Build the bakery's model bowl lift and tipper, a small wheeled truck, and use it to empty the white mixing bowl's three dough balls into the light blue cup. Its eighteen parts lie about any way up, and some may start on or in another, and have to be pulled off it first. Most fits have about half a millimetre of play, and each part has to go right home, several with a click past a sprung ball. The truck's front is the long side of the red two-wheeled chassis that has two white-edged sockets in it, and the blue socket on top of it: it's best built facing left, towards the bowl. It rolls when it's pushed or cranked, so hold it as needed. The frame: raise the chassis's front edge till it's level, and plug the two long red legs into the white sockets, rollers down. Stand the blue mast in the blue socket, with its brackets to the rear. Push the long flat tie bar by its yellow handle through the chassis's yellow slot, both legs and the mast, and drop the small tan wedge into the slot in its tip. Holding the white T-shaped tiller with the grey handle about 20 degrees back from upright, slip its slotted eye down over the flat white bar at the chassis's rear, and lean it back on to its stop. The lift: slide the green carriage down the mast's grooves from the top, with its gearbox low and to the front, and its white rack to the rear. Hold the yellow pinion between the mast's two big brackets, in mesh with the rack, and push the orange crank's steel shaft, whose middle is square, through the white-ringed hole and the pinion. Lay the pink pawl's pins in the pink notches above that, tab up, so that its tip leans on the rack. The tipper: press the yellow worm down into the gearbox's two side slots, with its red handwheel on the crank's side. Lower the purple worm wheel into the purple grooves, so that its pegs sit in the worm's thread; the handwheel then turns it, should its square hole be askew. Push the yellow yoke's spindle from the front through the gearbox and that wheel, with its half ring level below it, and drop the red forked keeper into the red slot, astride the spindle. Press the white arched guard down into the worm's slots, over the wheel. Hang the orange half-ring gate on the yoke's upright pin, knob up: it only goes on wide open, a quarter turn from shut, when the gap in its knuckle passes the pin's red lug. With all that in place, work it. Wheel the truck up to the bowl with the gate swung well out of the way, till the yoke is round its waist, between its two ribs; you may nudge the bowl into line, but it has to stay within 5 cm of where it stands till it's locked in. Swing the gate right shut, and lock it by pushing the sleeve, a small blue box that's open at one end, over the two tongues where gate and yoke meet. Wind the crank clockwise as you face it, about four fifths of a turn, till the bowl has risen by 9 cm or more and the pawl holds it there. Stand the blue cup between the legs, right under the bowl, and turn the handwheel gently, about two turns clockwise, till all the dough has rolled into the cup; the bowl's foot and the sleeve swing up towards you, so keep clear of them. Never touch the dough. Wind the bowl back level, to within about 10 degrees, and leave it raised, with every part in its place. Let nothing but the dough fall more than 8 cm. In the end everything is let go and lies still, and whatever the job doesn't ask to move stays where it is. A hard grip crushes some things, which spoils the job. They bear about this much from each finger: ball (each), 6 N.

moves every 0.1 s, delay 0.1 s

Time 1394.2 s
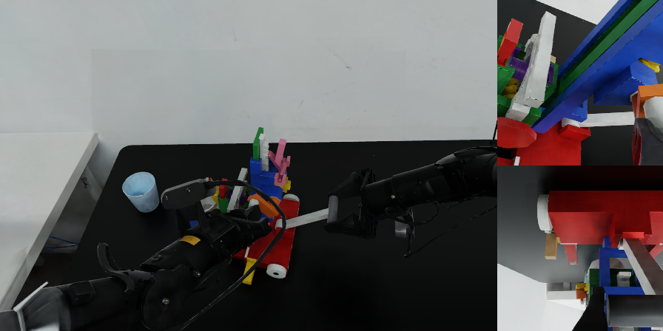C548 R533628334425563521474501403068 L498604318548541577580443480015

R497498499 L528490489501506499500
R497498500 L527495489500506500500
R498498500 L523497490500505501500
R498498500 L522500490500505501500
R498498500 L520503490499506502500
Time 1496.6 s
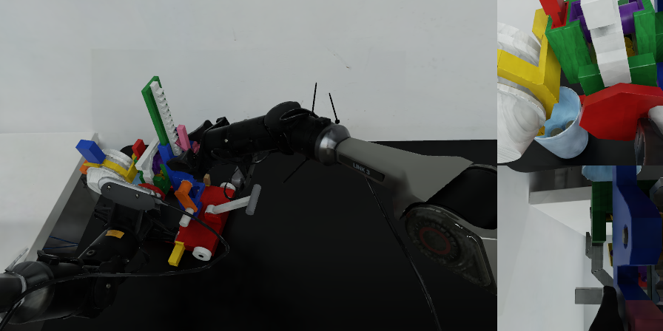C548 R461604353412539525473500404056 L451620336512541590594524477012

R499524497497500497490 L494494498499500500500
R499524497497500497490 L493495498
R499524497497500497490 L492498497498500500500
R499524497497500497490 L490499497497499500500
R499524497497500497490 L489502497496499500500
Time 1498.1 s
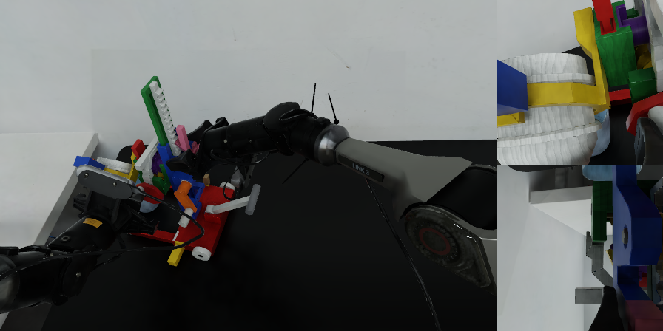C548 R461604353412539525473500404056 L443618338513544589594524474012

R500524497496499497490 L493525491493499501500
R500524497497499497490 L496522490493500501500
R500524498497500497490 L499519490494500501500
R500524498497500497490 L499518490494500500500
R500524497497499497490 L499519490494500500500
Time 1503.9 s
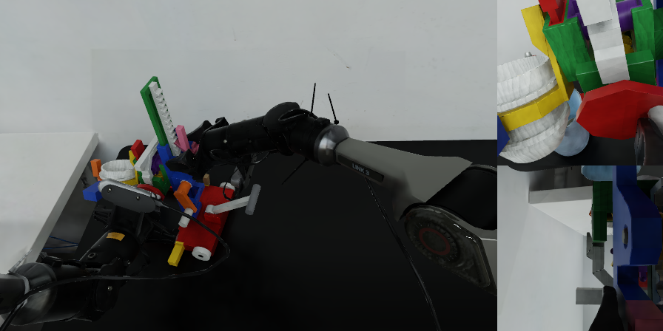C548 R461604353412539525473501404056 L451621335511541591594524478012

R501524498496500497490 L491467512508497496500
R501524498496500497490 L489469512508497497500
R500524497496500497490 L488471512508497497500
R500524497496500497490 L486474512507497497500
R501524498496500497490 L485478511506497497500
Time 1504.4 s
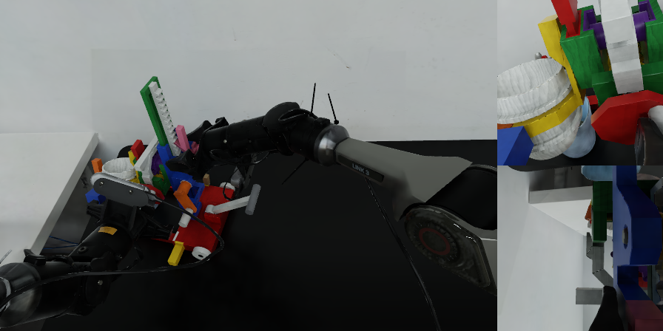C548 R461604353412539525473501404056 L448618336511541590594524477012

R501524498496500497490 L484481511505497497500
R500524497496500497490 L484484510504497497500
R500524497496500497490 L484488509503497497500
R501524498496500497490 L484491508502497498500
R501524497496500497490 L485495508502497498500
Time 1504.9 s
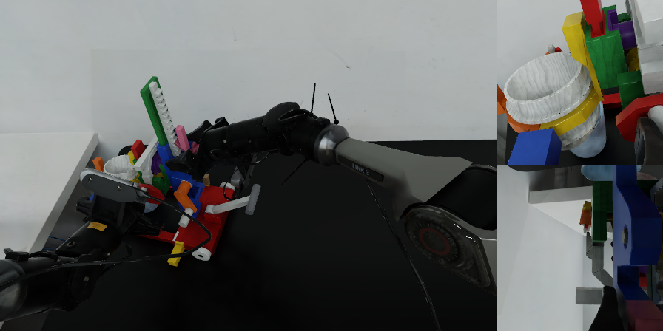C548 R461604353412539525473501404056 L445617337512542590594523477012

R501524498496500497490 L485498507502498499500
R500524498496500497490 L486501506502498499500
R501524498496500497490 L488502506501498499500
R501524497496500497490 L490501505501498499500
R501524498496500497490 L493502504502498499500
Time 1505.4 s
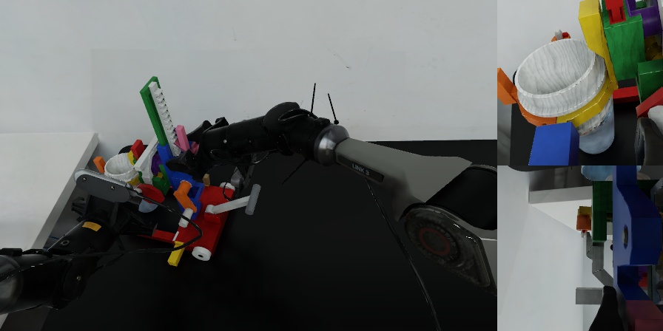C548 R461604353412539525473501404056 L441619338512543590594523476012

R500524498496500497490 L494503504502498499500
R500524498496500497490 L495501504503499499500
R501524497496500497490 L497497505504499499500
R501524498496500497490 L499493505504499499500
R500524498496500497490 L499491505504499499500
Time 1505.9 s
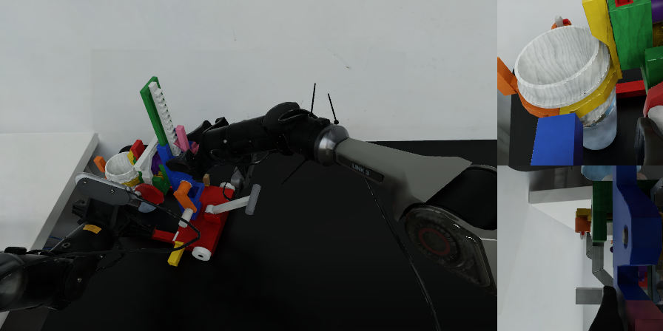C548 R461604353412539525473501404056 L440622338512543589594523476012

R501524498496500497490 L498491505504499499500
R501524498496500497490 L499491505504499499500
R500524497496500497490 L498491505504499499500
R500524497496500497490 L498491505504498499500
R501524498496500497490 L498491505504499499500
R501524498496500497490 L499491504504499499500
R501524498496500497490 L499492504504499499500
R500524497496500497490 L499492504504499499500
R501524498496500497490 L499493504503499499500
R501524498496500497490 L499494504
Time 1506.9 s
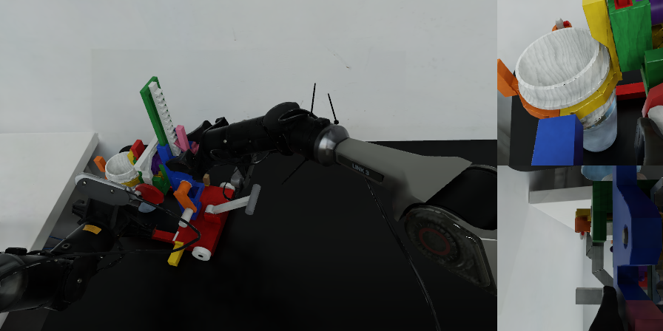C548 R461604353412539525473501404056 L441621338512542590594523477012

R500524497496499497490 L499496503
R500524497496499497490 L499496503
R501524498496500497490 L499496503
R501524498496500497490 L499496503
R501524498496500497490 L499496502
R500524498496500497490 L499497502
R501524498496500497490 L499497502
R501524498496500497490 L499497502
R500524497496500497490 L500497502
R500524497496500497490 L500497502
R501524497496499497490 L500498502
R501524497496499497490 L500498501
R500524497496500497490 L500498501
R501524498497500497490 L500498501
R501524498497500497490 L500494504502500499519
R500524497496499497490 L500491506503499499519
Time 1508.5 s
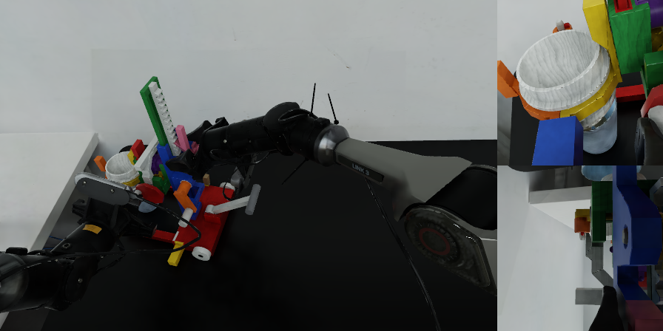C548 R461604353412539525473500404056 L441620339512541591595523477015

R500524497496499497490 L500494503502500500512
R500524497497499497490
R500524498497500497490 L501496490
R500524498497499497490 L500492481
R500524497497499497490 L500491473499502502500
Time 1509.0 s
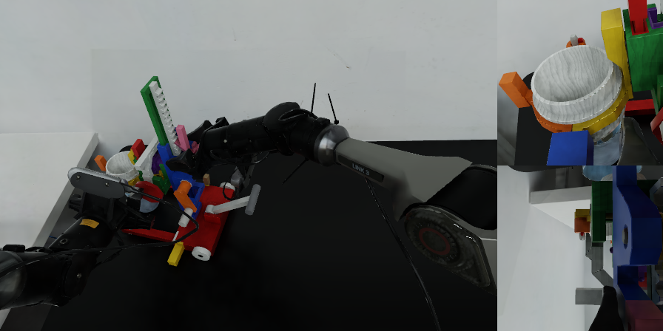C548 R461604353412539526472500404056 L440616340510536593596521481030

R500524497497499497490 L500498465496502503500
R500524498497499497490 L497492473494498497500
R500524497497499497490 L493483484493493491500
R500524497497499497490 L491480494492490485494
R501524498497500497490 L491482499492489483494
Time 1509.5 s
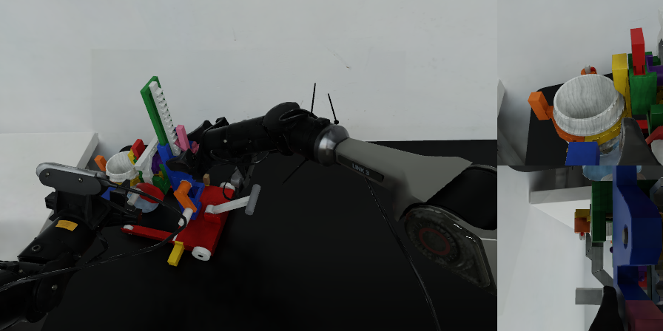C548 R461604353412539525472500404056 L438603335508530595598514487029

R501524498497499497490 L493488501490489482489
R500524497497499497490 L494492501489489482489
R500524497497499497490 L496496501488490482489
R501524498497499497490 L498498501488490481492
R501524498497499497490 L501500501488491482493
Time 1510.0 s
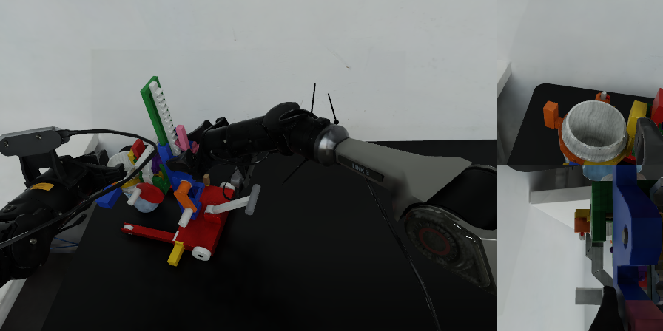C548 R461604353412539525472500404056 L434590340499533594598483507010

R500524497497499497490 L503502501489495481495
R501524498497500497490 L505507498491499488500
R500524498497500497490 L506513496492502495500
R500524497497499497490 L505517494493504501500
R500524497497499497490 L505517494493504503500
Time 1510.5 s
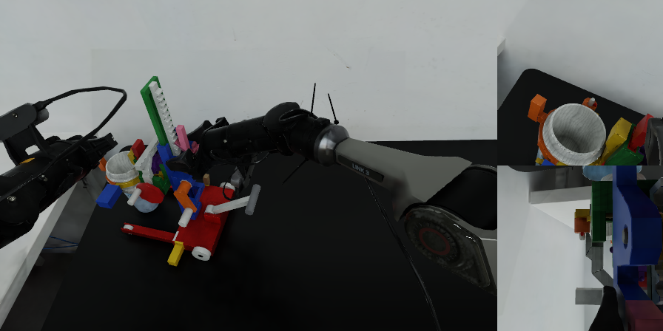C548 R461604353412539525472500404056 L433585342498537593591463517000

R500524497497499497490 L505517494493504503500
R500524497497499497490 L505517494493504503500
R500524497497499497490 L504515495494503503500
R500524497497499497490 L502512496496502502500
R500524497497499497490 L501510497497501501500
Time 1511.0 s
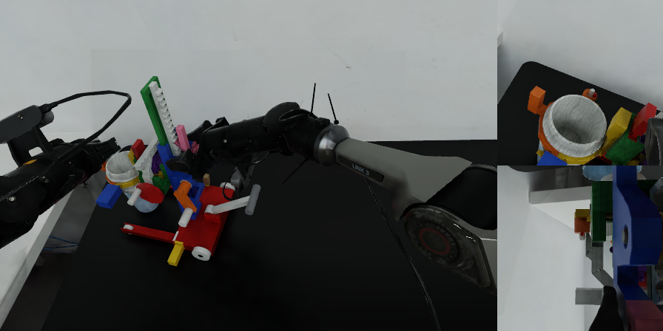C548 R461604353412539525472500404056 L434587342500541591593465515000

R500524497497499497490 L500507498
R500524497497499497490 L500504499
R501524497497499497490 L500502500
R500524497497499497490
R501524498497499497490
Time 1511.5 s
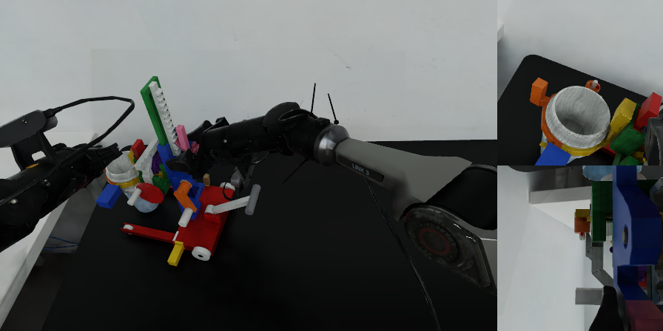C548 R461604353412539525472500404056 L435589341501543590593466515000

R501524497497499497490
R501524498497499497490
R501524498497500497490 L500496503498496493500
R501524498497500497490 L499492506497495485500
R501524498497499497490 L500491506497495487500
R500524497497499497490 L502490504498495493500
R500524497497499497490 L503490505497493492500
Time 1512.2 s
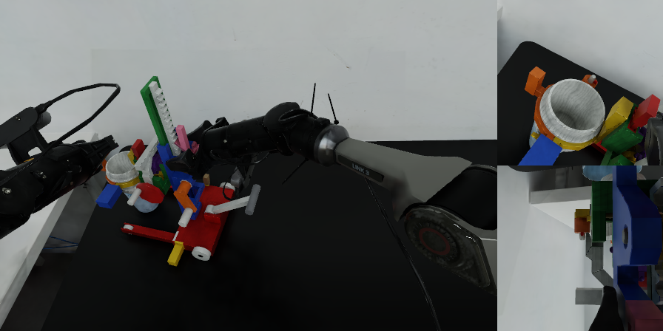C548 R461604353412539525472500404056 L434589342502546589588456520000

R500524497497499497490 L503488508495490487500
R500524497497499497490 L504486510493487482500
R501524497497499497490 L504486510493486480500
R500524497497499497490 L506489509493487481500
R500524497497499497490 L507490509492488481500
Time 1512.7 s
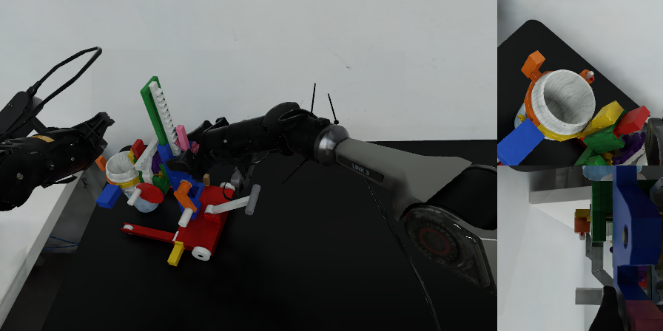C548 R461604353412539525472500404056 L434586345499554584573443537000

R500524497497499497490 L509492508492489480500
R501524498497499497490 L509492508491489480500
R501524498497499497490 L511494507491489480500
R500524498497500497490 L512495507491488480500
R501524498497500497490 L512496506490488481500
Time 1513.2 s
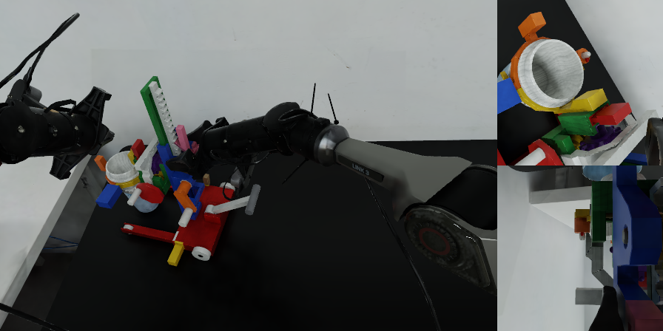C548 R461604353412539525472500404056 L436584348501565576550434556000

R501524498497499497490 L513497506489488481500
R500524497497499497490 L514499505489488482500
R500524497497499497490 L515500505488488482500
R500524498497499497490 L515501505488487482500
R500524497497499497490 L515502504487487483500
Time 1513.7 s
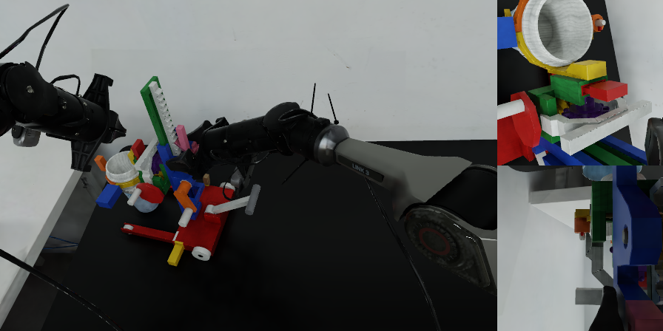C548 R461604353412539525472500404056 L440585351506576564522436574000

R501524497497499497490 L514503503487488485500
R501524498497499497490 L513504502488489487500
R500524498497499497490 L512503501490491489500
R501524498497500497490 L510502501492492491500
R501524498497500497490 L510501501493493492500
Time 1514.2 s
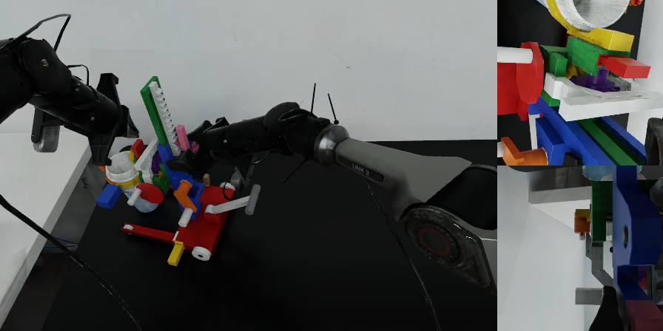C548 R461604353412539525472500404056 L444589353511585551498449586000

R501524498497499497490 L509502500493493493500
R500524497497499497490 L509502500492494493500
R500524497497499497490 L507500500495496495500
R500524497497499497490 L505497500498498497500
R501524497497499497490 L503496500
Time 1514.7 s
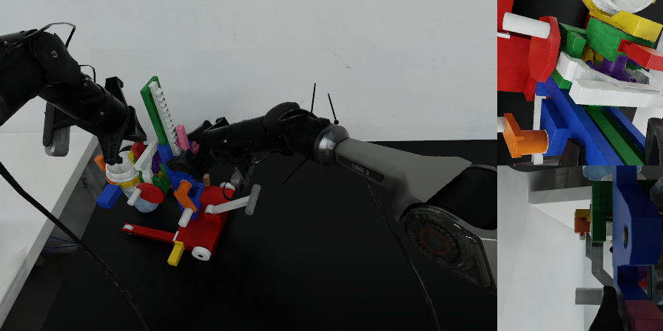C548 R461604353412539525472500404056 L446592353514589543488458590000

R500524497497499497490 L502495501
R500524497497499497490 L502495501
R500524497497499497490 L502495501
R501524498497499497490 L502496500
R501524498497499497490 L502497500
R500524498497499497490 L502498500
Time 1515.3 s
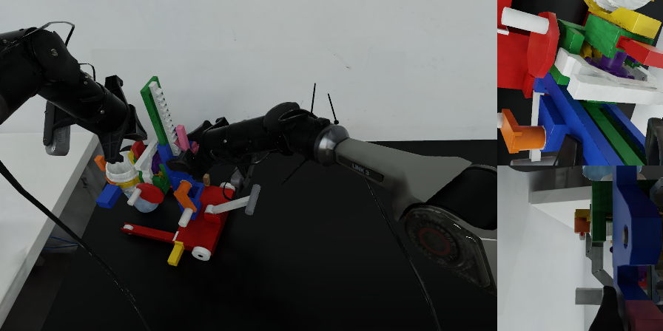C548 R461604353412539525472500404056 L446591353515589544487458590000

R501524498497500497490
R501524498497500497490
R501524498497499497490
R500524497497499497490
R500524497497499497490 L500504500
R501524498497499497490 L501509501
R500524497497499497490 L501513501
R500524497497499497490 L502516502500501500500
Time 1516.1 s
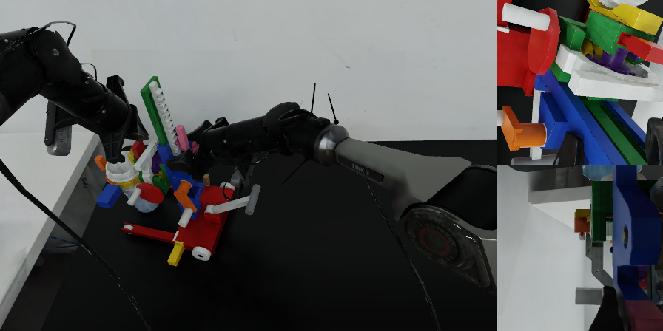C548 R461604353412539525472500404056 L447591353515589543487458590000

R501524498497500497490 L501516500499501500500
R501524498497499497490 L501515499498501500500
R500524497497499497490 L500516498497501501500
R500524497497499497490 L500516497497501501500
R501524498497499497490 L499517497496501501500
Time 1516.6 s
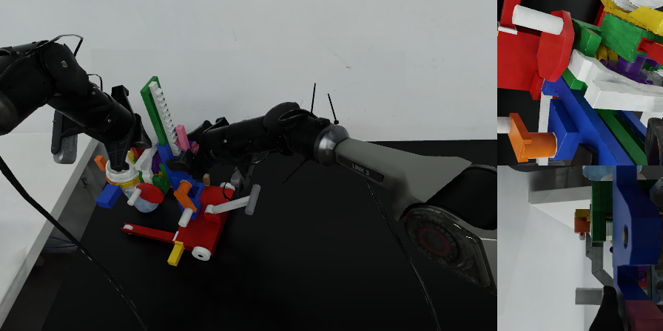C548 R461604353412539525472500404056 L447596352515590541487461591000

R501524497497499497490 L499517496496501501500
R500524497497499497490 L499516496496502501500
R501524498497500497490 L499517495496502501500
R501524498497500497490 L498517495495502501500
R501524497497499497490 L498518494495501501500
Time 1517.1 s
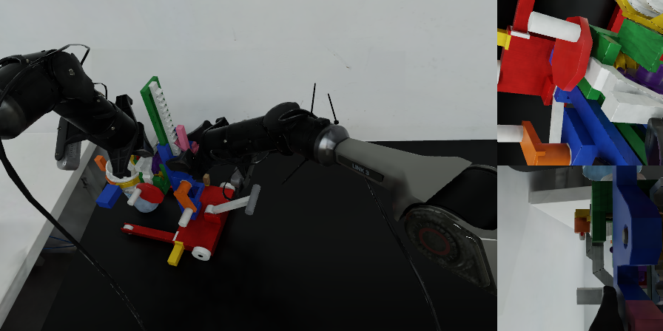C548 R461604353412539525472500404056 L447600351515592537488464593000

R500524497497499497490 L498520493494501501500
R500524497497499497490 L498523492493501501500
R501524497497499497490 L498526491492501501500
R500524497497499497490 L498529489491501501500
R500524497497499497490 L498528489491501501500
R501524497497499497490 L498528489491501501500
R501524497497499497490 L498528490491501501500
R500524497497499497490 L498528490491501501500
R501524498496500497490 L498528490491501501500
R501524498497500497490 L498528490491501501500
R501524497497499497490 L498516493494501501500
R500524497497499497490 L498504497498500501500
R500524497496499497490 L498493501501500500500
R501524497497499497490 L499483504503500500500
R501524497497499497490 L499473507506500500500
R501524498497500497490 L499467509508499500500
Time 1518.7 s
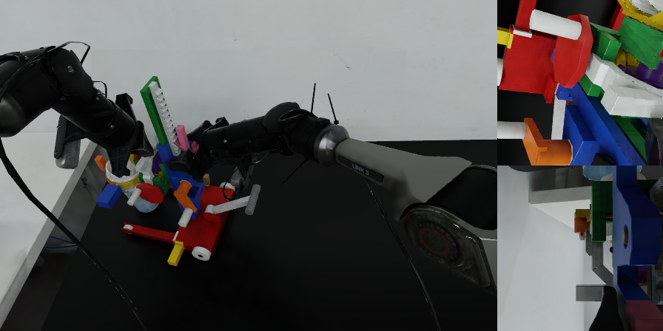C548 R461604353412539525472500404056 L448598351515592537488464593000

R501524498497500497490 L498475506507499500500
R500524497497499497490 L498485502504500500500
R500524497497499497490 L498493500
R500524497496499497490 L498495500
R500524497497499497490 L497496499
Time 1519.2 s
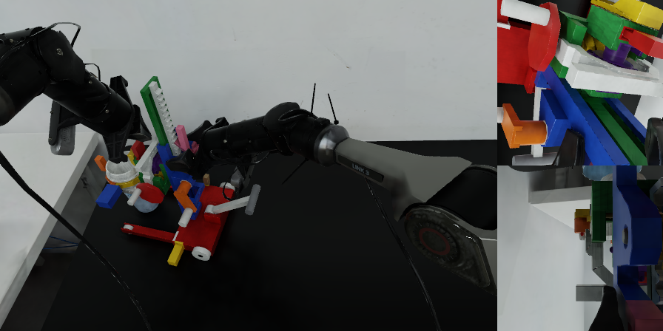C548 R461604353412539525472500404056 L448591353516589542487459590000

R501524497497499497490 L497497499
R501524498497500497490 L498497499
R500524497497499497490 L499498499
R500524497497499497490
R500524497496499497490
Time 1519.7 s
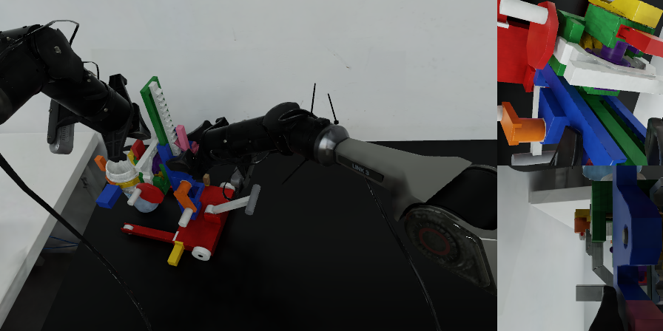C548 R461604353412539525472500404056 L448590353516589543488459590000

R501524497497499497490
R501524498497499497490
R501524498497500497490
R500516498498500498490 L494489496504503505500
R500508499499500499490 L488476491507507510500
R500501498499499500490 L484474483510511514540
R499494498500499501490 L482478477510513515540
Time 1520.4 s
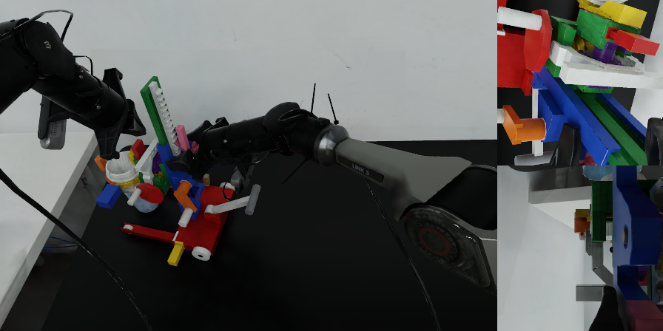C548 R461604353412539525472500404056 L446585351514587547494453588006

R499495499 L482485473509515515540
R500496500 L483488475510515515537
R500496500500500501519 L483489476511515516524
R499496500500500501519 L484490476511515516508
R507493497500500501516 L484491476510515517500
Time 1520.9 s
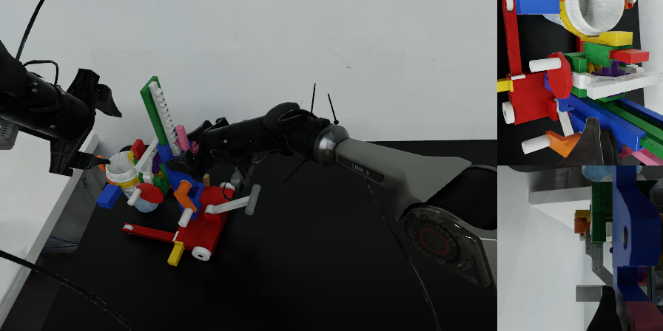C548 R461605353412540525472500404064 L440579339508583556522444580069

R515482496 L485492476510515517500
R521477494503499502500 L486494475509514517500
R524471496504499503500 L486495475509514518500
R524464497504500504500 L487497476509514518500
R524464496504500504500 L487498476509514518500
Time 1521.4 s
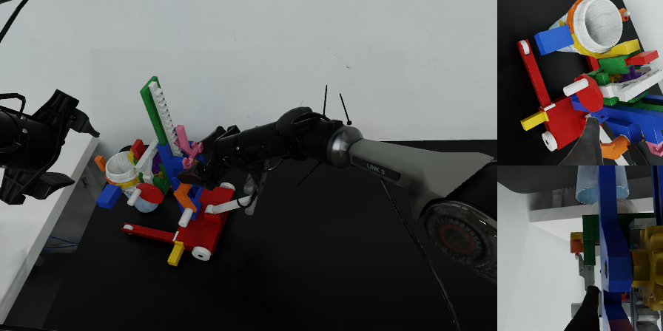C548 R468607350413544524473498404073 L435576326503577564550443565069

R529461496509498502500 L488499479508513517500
R534459496515497499500 L490500481507511516500
R532460498516497498500 L492500486506509514500
R534461497519496496500 L492501485506509514500
R536463496520495494500 L491502484506510515500
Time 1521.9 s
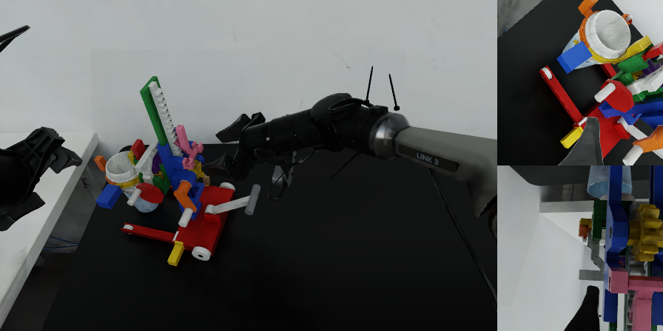C548 R480599348415545527474508404073 L432577316499571570571451550069

R529468496518495495500 L493502488505508513500
R531468495519495494500 L493503487506508514500
R534468493520495492500 L493504484506509515500
R527472495517496494500 L494503488505508512500
R529471495518496493500 L494504488505508514500
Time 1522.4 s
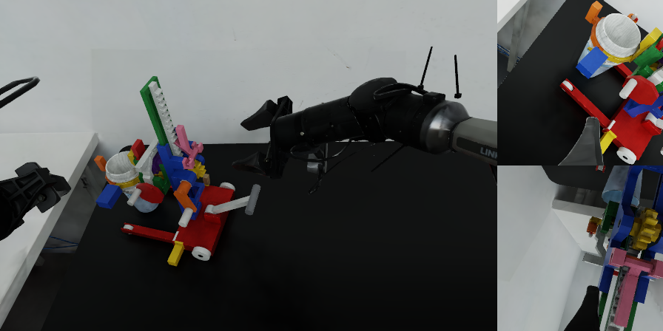C548 R493592346419549531482529406073 L429579308495566575585463538069

R532472493519495492500 L494506487505509516500
R526475494516496494500 L495504490504507512500
R525475494516496493500 L495505491504507512500
R524477493515496493500 L495504491504506512500
R525477493516496493500 L497506491504506512500
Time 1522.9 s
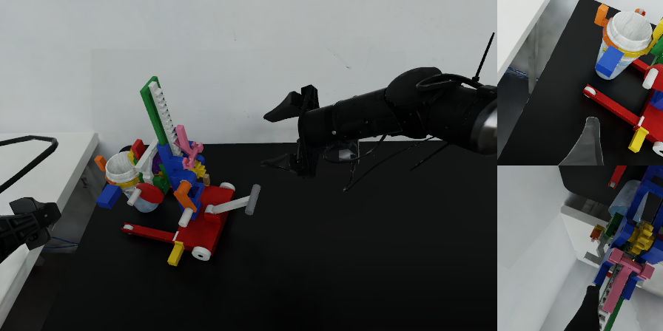C548 R504588343423553536490546412073 L427582301492562578594478527069

R518479496513496495500 L498503495503504508500
R514480496511496496500 L497502497503504507500
R512481496510497496500 L498502498503504507500
R513481495510497497500 L498502498503504506500
R511481496510497497500 L499501499503503505500
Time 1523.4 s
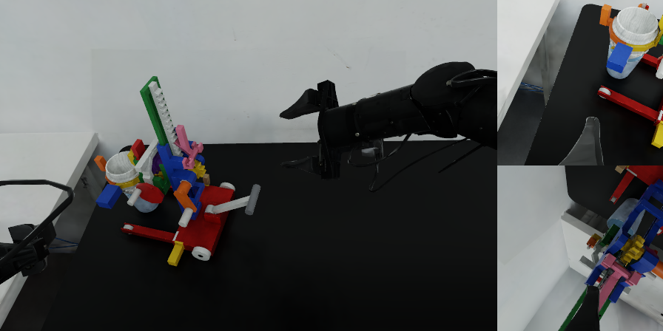C548 R511586341426556538498555417073 L426584297490558581597490520069

R510482497510498498500 L499501500503503504500
R510482497509498498500 L499501500503502504500
R510482497509498498500 L499501499502502504500
R510482498509498498500 L499500499502502503500
R506482499508498499500 L499499501502501502500
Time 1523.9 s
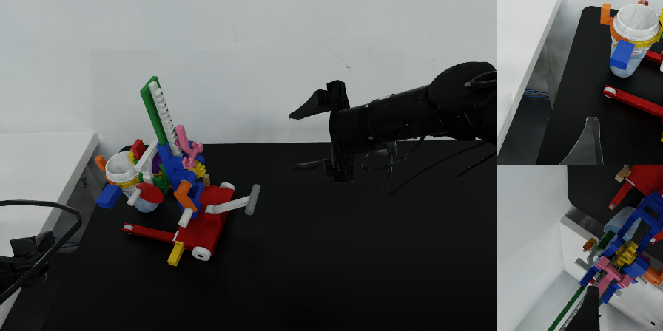C548 R514585339428557540503560420073 L425586296489556582599495516069

R503483500506498500500 L500499502
R502483500506499501500 L501499503
R501483500505499501500 L500499503
R501483500505499501500 L500498503
R501483501505499501500 L500499503
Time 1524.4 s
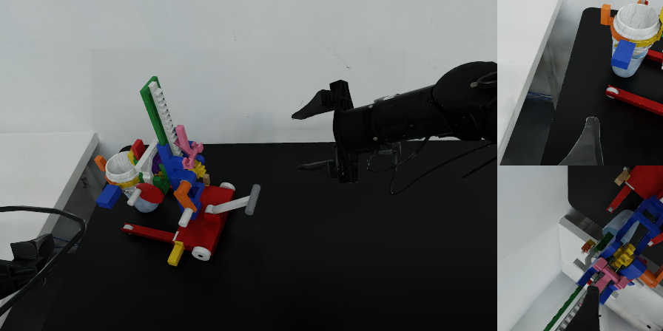C548 R515585338429557540504561421073 L425586295489556582599497515069

R501485501505499501500 L500499502
R500488501504499501500
R499493501
R499496501
R499498500
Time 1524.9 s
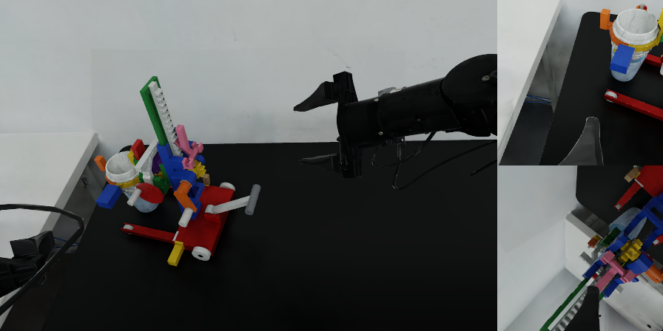C548 R516581338428555542505565424073 L425585296489554583599496515069

hold
hold
hold
R513498495505499495500
R526497490511497489500
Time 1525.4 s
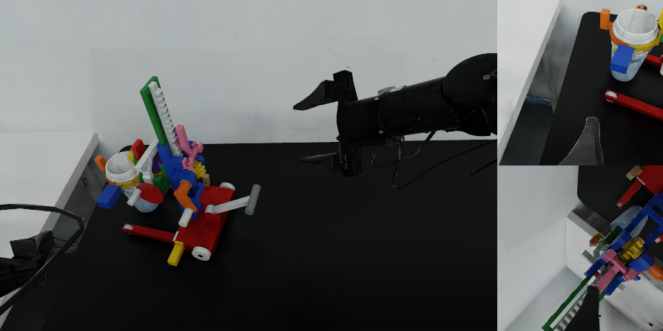C548 R516581338428555542505565424073 L425585296489554583599496515069

R536498486514496484500
R539501484515496481500
R539504483514496480500
R539505483514495480500
R539506483514495479500
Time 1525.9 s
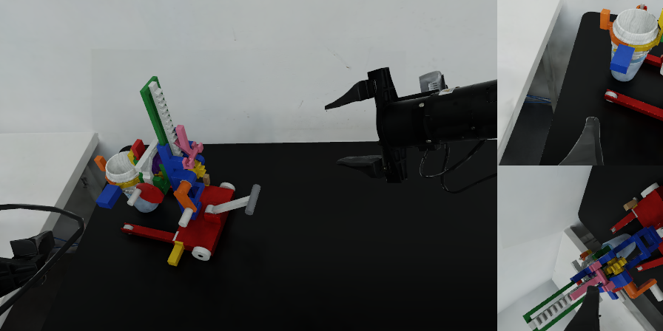C548 R529577332437559551522576439073 L425585296489554583599496515069

R539507482513495479500
R538507482513496478500
R538508482512496478500
R537508481512496477500
R537508481511496477500
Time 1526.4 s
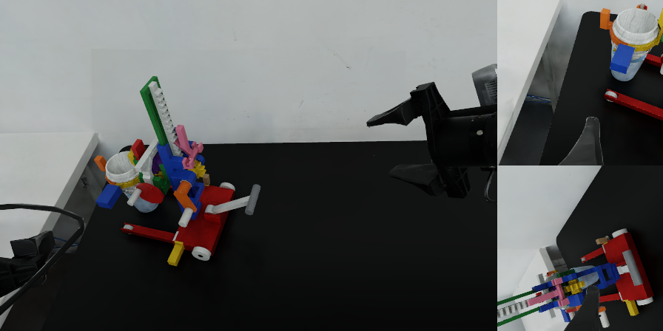C548 R543577324450563559546577456073 L425586296489555583599496515069

R537509481510496477500
R537510481510497477500
R536511480509497476500
R535511479508497476500
R535511480508497475500
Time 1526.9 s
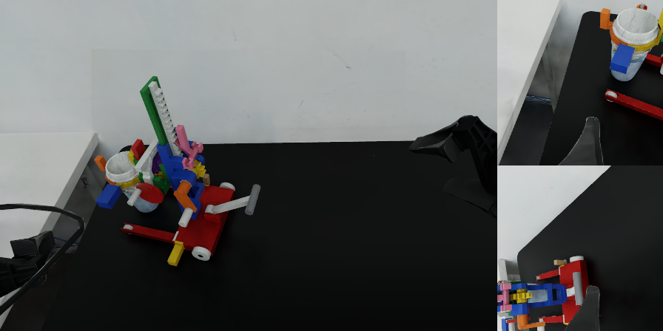C548 R557579316466566567569566470073 L425586296489555583599496515069

R535511479507497475500
R534513479506497475500
R533513478505497475500
R532514478504497475500
R532514477504498475500
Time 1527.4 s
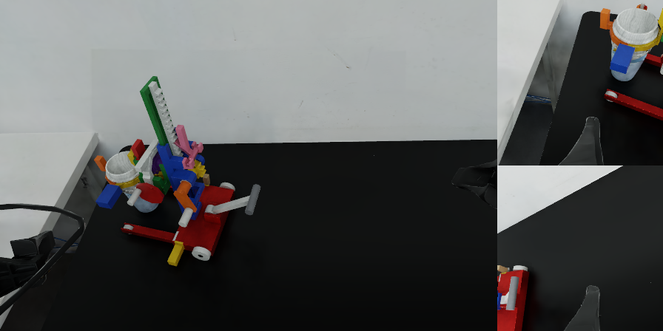C548 R570582306484566573588543480073 L425586296489555583599496515069

R522511485502499482500
R520511487501499483500
R519510487501499484500
R519512487500499484500
R514509491500499489500
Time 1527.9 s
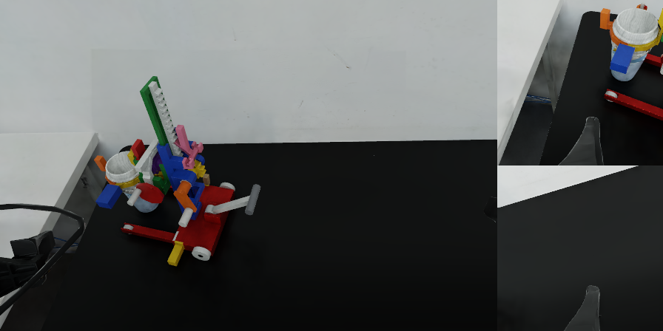C548 R578585299499564576596522483073 L425586296489555583599496515069

R512508492499500490500
R511508493499500491500
R509509493499500492500
R509509493499500492500
R509508494499500492500
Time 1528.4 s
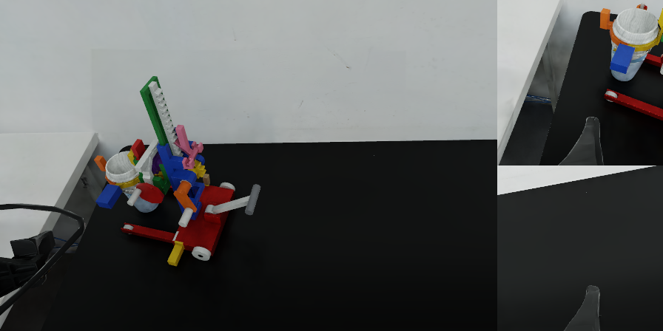C548 R582587296506563577598510484073 L425586296489555583599496515069

R510507494499500492500
R510508494499500493500
R507507496499500494500
R503506498
R501505499
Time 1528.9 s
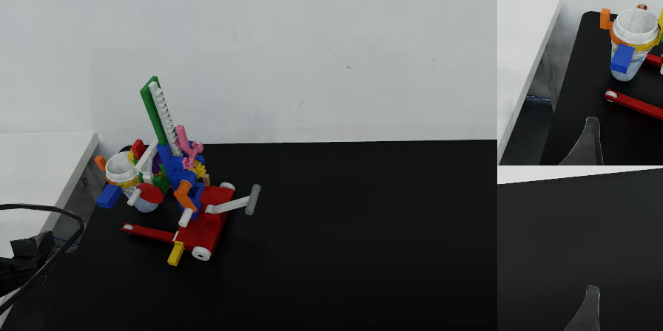C548 R585588294512563577599501484073 L425586296489555583599496515069

R501504500
R502505500
R502505500
R501503500
R501501501
